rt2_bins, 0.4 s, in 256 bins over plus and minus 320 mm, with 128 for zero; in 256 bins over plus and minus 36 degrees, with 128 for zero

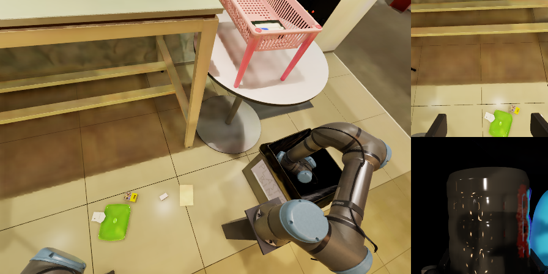R 209 -747 149, 7 56 -83, 30 -80 -51, 75. L 371 439 1053, 48 0 -88, -2 -100 -1, 88. Camera 86 -14 1394, 40 -29 -87, -34 -93 15

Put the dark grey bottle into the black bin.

0 128 128 126 128 128 128 122 128 128 128 128 128 128 0
